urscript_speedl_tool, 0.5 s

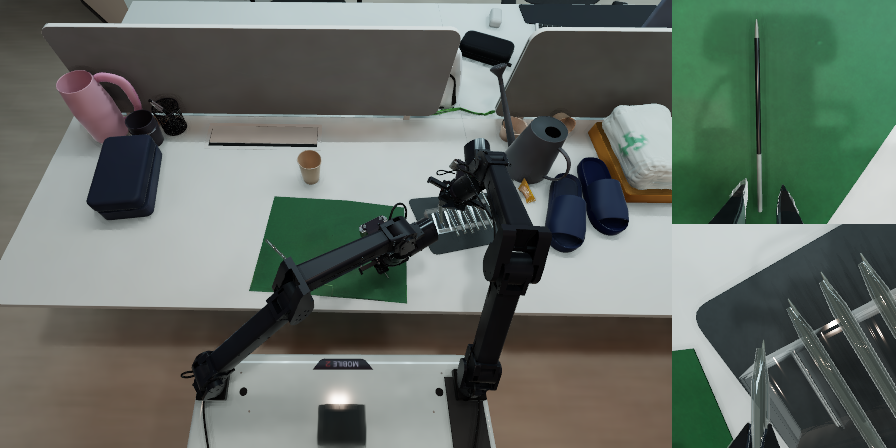R 298 874 561, -25 95 19, 89 30 -34, 8. L 129 902 402, -5 96 27, 89 -8 45, 17. Camera 958, 0 87 49, 100 0 0

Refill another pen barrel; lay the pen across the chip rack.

speedl(in_tool([0.002, 0.023, 0.034, -0.13, 0.28, -0.63]), a=5) # right
rq_move(255) # right
speedl(in_tool([0.000, 0.000, -0.001, 0.00, 0.02, 0.00]), a=5) # left
rq_move(204) # left
